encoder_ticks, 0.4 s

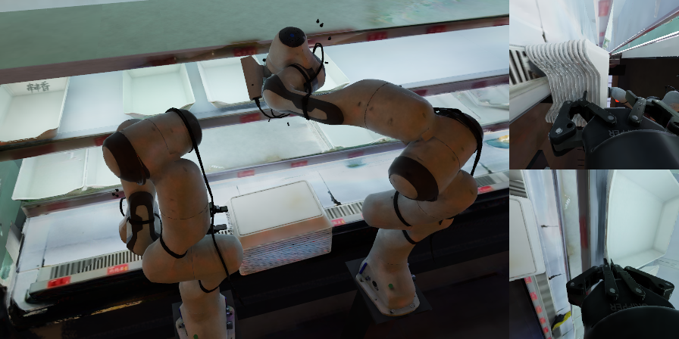R joints -17 -31 44 -122 8 130 114, 483 -23 497, 56 2 -83, 83 0 56, 5. L joints -6 5 35 -164 -61 86 -100, 243 180 191, -1 -100 -9, -1 -9 100, 88. Camera -560 295 1135, 72 -19 -67, -26 -97 0
1857,1693,2548,659,2138,3531,3344,5,1976,2104,2446,183,1354,3028,915,88

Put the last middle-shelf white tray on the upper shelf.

1861,1687,2542,662,2139,3524,3342,21,1976,2104,2446,183,1354,3028,913,88
